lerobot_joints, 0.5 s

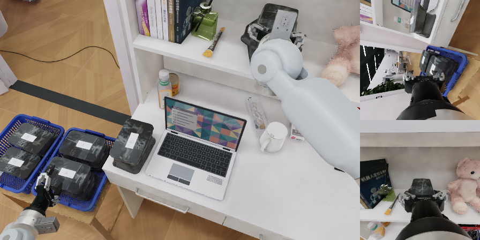R joints 29 62 -54 79 112 -23 58, 803 -135 494, 92 -5 -38, -5 -100 0, 101. L joints 115 -69 -52 -113 49 8 8, 363 478 58, 87 23 -43, -39 -22 -89, 81. Camera 87 -55 1003, 55 16 -82, 27 -96 0
{"right_j1.pos": 29.0, "right_j2.pos": 61.7, "right_j3.pos": -54.3, "right_j4.pos": 79.1, "right_j5.pos": 111.7, "right_j6.pos": -22.8, "right_j7.pos": 57.5, "right_grip.pos": 99, "left_j1.pos": 115.4, "left_j2.pos": -68.6, "left_j3.pos": -52.3, "left_j4.pos": -112.6, "left_j5.pos": 49.4, "left_j6.pos": 7.5, "left_j7.pos": 7.5, "left_grip.pos": 80}

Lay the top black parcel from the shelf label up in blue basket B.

{"right_j1.pos": 30.0, "right_j2.pos": 54.5, "right_j3.pos": -53.4, "right_j4.pos": 96.4, "right_j5.pos": 117.0, "right_j6.pos": -19.9, "right_j7.pos": 67.9, "right_grip.pos": 59, "left_j1.pos": 113.7, "left_j2.pos": -65.1, "left_j3.pos": -57.2, "left_j4.pos": -113.4, "left_j5.pos": 36.2, "left_j6.pos": -0.5, "left_j7.pos": 13.4, "left_grip.pos": 81}
